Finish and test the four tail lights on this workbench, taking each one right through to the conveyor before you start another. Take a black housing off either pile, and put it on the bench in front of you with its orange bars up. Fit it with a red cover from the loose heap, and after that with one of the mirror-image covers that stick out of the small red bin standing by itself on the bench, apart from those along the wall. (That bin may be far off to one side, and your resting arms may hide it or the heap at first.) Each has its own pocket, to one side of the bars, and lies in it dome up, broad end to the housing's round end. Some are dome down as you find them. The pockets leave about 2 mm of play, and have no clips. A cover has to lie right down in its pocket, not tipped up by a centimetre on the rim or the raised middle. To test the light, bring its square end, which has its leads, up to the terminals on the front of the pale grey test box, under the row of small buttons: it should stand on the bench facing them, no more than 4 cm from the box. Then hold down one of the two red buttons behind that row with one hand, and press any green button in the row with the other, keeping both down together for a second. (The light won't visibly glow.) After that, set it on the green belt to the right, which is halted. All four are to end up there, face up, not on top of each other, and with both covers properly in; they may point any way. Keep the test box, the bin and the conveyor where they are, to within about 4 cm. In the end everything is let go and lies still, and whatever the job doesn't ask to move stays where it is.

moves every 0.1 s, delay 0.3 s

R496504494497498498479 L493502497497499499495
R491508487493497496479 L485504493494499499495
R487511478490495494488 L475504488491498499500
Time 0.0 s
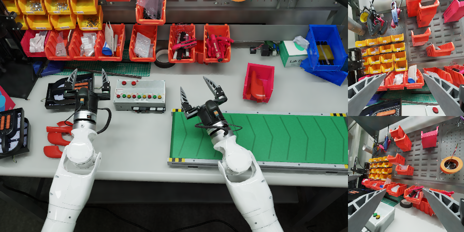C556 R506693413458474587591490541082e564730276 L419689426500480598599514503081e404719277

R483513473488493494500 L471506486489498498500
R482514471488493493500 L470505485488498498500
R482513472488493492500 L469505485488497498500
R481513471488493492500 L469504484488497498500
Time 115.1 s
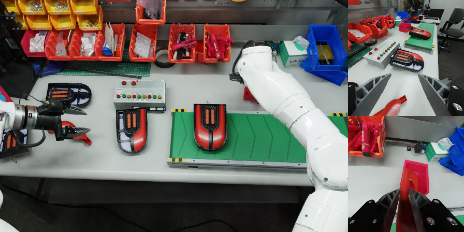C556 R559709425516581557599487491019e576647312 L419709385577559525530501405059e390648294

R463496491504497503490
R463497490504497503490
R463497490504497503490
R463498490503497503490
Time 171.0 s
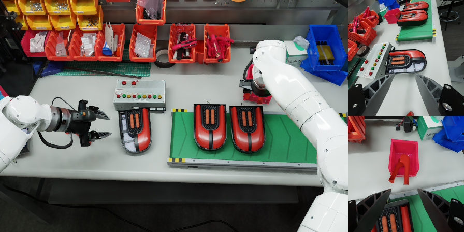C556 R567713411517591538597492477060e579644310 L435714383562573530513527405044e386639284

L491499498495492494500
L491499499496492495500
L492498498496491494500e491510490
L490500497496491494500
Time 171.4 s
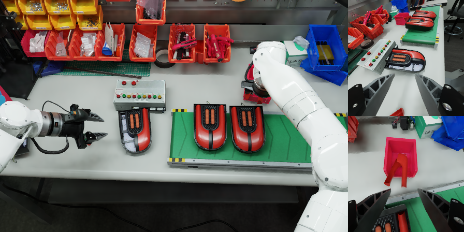C556 R569715412518591537597491476060e577646311 L432714382566568532529517406044e383642280

L495498499498495496500
L496498499497495496500
L494498499496494494500
L492499498496493494500
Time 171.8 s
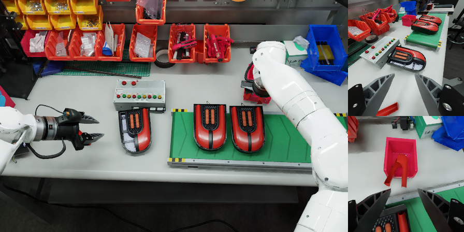C556 R569715412518591537597491476060e577646311 L429714381567565536540509409044e381644277

L492500499497494496500
L496500500499497498500
hold
hold
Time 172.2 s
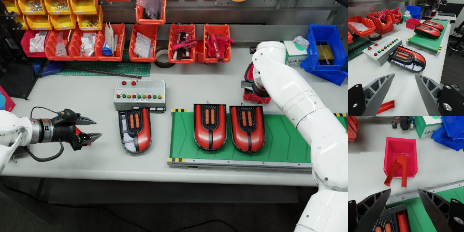C556 R569716412518591537597491476060e577646311 L427713380568562538548501412044e379646275

hold
R502500502502502503500
R505500504504504507500
R509499505506507511500
R510499506508508513500
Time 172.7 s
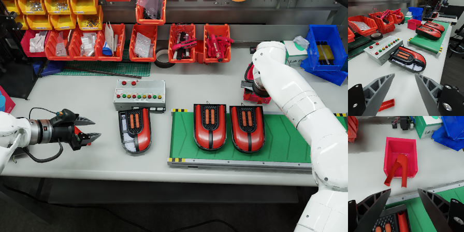C556 R569716413517591537597492475060e578646311 L426713380569562539549500413044e379646274

R507503505505505509500
R504507503502502504500
R500507503
R501506503501501501500
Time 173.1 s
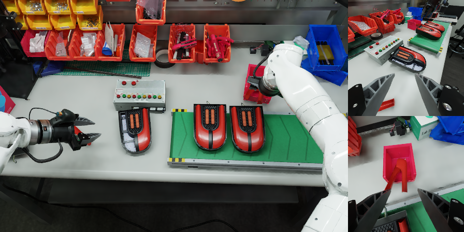C556 R572715415508589544594508467060e583648308 L426713380568562539549500413044e379646274

R502506504
R502506504500501501500
R501504503500501501500
R500502502
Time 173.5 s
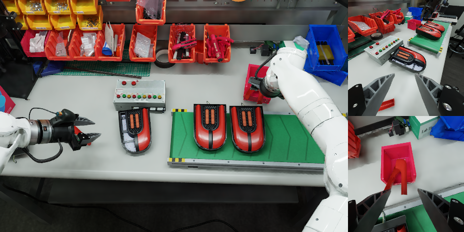C556 R573718417507589545593510466060e584649308 L426713380568562539549500413044e379646274

hold
hold
hold
hold
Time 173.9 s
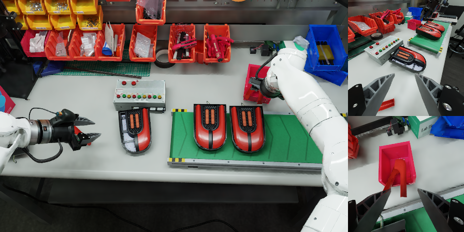C556 R573720418506589545593511465060e583650309 L426713380568562539549500413044e379646274

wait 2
R496502496497499495473
R493504492494497489473
R488505491493495487485
R489504492493495487500
R495508498496497492500
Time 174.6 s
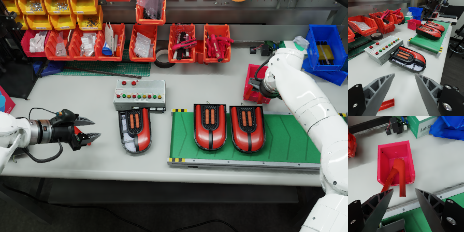C556 R573720417511590543594506465042e581650310 L426713380568562539549500413044e379646274

R500510503
R506513503
R503510503
R502509503
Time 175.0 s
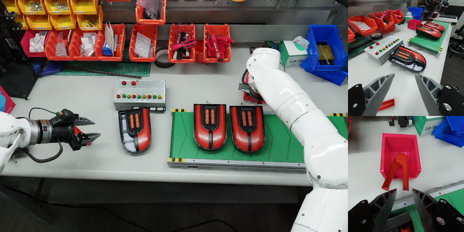C556 R569723415521590538595491471034e575649313 L426713380568562539549500413044e379646274

R503508502
R503508502
R503507502
R502506501
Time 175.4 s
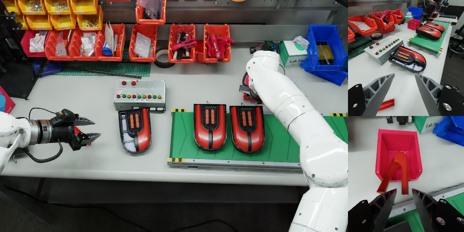C556 R570726416521590538595490470034e574652314 L426713380568562539549500413044e379646274

R502503500
hold
hold
hold
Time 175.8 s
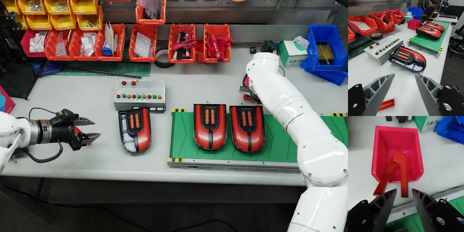C556 R571729417521590537595490470034e573653315 L426713380568562539549500413044e379646274

R500501500500500500473
R500501500500500500473
R500500500500500500485
R500500500500500500490
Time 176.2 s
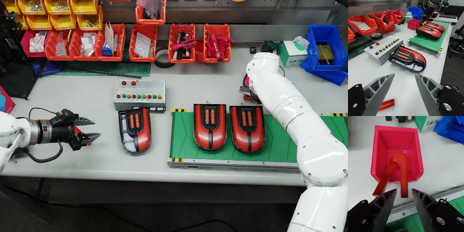C556 R571729417521590537595490470028e573653315 L426713380568562539549500413044e379646274

R500500500500500500490
R500500500500500500490
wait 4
R499492497 L505495498504502500506
R499484493 L511490496508504500506
R497472491 L517484494512507500500
R496466489 L521480493515508500500
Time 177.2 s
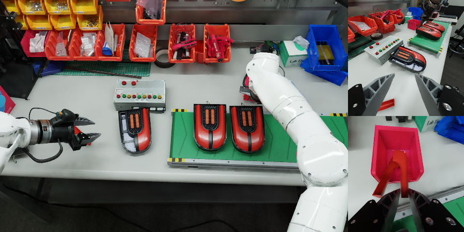C556 R571729417521590537595490470018e573652315 L426713380569561539549501413045e379647273

R494463489 L522478493516508499500
R494463488 L523477492516509499500
R489465488501495500490 L523478492516509500500
R485466487502492499490 L523477493516508500500
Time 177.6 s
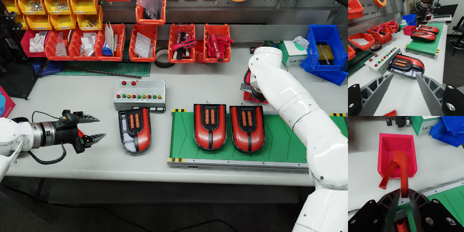C556 R570719412522591537595490470018e576647312 L433707378572554543541517410049e376649268

R478474487502488499490e514493488 L523477492516508499500
R472480489502484498490e514497489 L522478492516509499500
R467489490502481499490 L523480493516509500500
R466493491502480499490 L524480494516508500500
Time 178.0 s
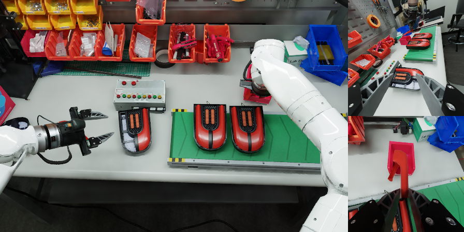C556 R566706407520590539597489477018e580642307 L442698375577544545530537412049e374653263

R467494491502480498490 L526491500510505500500
R467494491502480498490 L526501507504503500500
R466495491502480498490 L517506504e503496512
R467496490502480498490e501485491 L506504501e500503503
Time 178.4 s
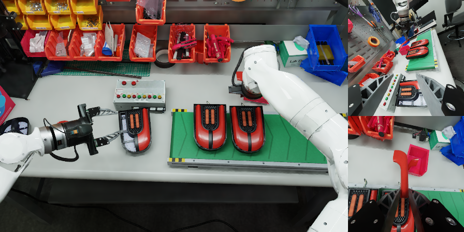C556 R554703404511588546599486503018e585641304 L451690373583534545521556420049e374655262

R467496490502480498490e497475489
R472493491502481497490
R471494491502481497490
R469495490502481497490
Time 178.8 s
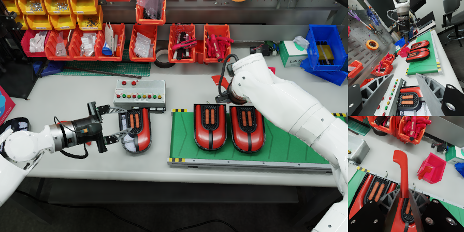C556 R540701400499587550594483531018e586639302 L457691375584533544519558421049e375653265

R468496490502480497490
R468496490502480497490
R468496490501481498490e492488498
R465495490501480498490e489483497
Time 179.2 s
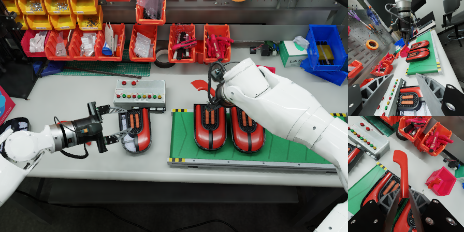C556 R528699397489585551581478554018e585633300 L457691375584533544519558421049e375653265

R469494491503480497490
R469495491503481497490
R469496490502481498490
R468495490501480498490e482483499
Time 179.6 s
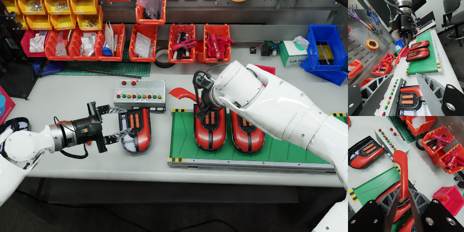C556 R515698393477585548561474575018e582629299 L457691375584533544519558421049e375653266

R470494492502481497490e481483500
R472494494503482496490
R469495492502481497490
R469495492502481498490
